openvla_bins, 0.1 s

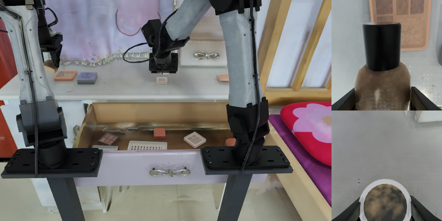R -3 -160 909, 5 14 99, 100 2 -6, 44. L -420 -169 843, -4 77 64, 100 3 3, 50. Camera 413, 3 -84 -55

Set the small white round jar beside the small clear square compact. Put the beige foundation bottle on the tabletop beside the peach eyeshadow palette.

124 125 136 128 126 127 88 118 126 134 129 128 128 101
